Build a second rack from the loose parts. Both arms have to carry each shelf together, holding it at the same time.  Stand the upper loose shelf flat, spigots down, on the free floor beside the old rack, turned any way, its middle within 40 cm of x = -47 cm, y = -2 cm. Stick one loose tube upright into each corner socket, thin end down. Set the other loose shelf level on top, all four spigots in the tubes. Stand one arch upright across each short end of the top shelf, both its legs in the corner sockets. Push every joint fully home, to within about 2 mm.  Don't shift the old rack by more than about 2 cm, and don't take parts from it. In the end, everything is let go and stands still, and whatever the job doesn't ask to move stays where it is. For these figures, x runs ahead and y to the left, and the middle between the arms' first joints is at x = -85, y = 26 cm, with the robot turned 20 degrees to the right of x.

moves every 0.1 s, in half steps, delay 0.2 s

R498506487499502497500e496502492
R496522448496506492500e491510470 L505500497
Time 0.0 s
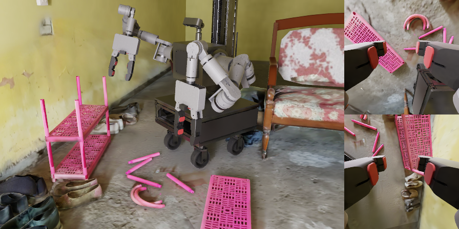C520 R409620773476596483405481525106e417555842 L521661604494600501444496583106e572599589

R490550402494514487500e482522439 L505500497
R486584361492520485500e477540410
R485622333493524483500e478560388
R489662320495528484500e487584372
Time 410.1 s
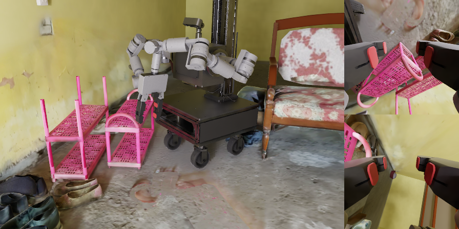C520 R426629833467510594474403502106e435573772 L466664680483598506423491437106e539550632

hold
hold
hold
hold
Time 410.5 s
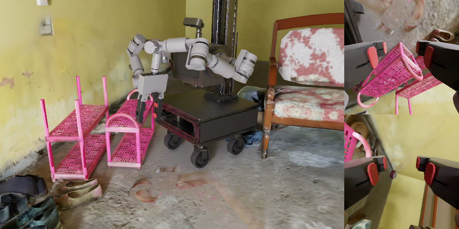C520 R426629833467510594474403502106e435573772 L466664680483598506423491437106e539550632

hold
hold
hold
hold
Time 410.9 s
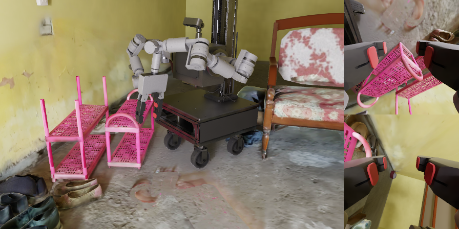C520 R426629833467510594474403502106e435573772 L466664680483598506423491437106e539550632

done
